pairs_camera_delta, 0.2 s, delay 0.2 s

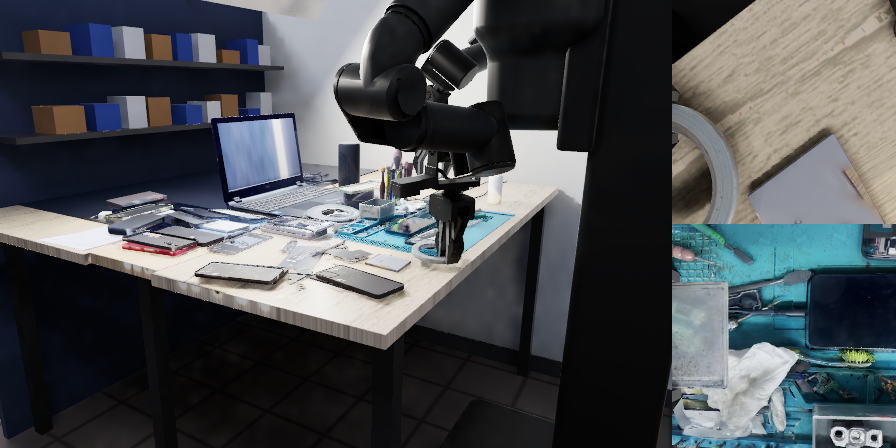R 267 -140 1427, 1 97 25, -84 -13 53, 63. L 226 60 1033, 0 96 26, -38 -24 89, 20. Camera 352, 0 -97 -26

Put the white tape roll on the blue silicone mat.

R: position x=+0 y=+0 z=+0 rotation rx=+0.0 ry=-0.1 rz=+0.0 grip=-4 | L: position x=+2 y=+9 z=-3 rotation rx=-0.4 ry=-0.4 rz=-0.2 grip=+13
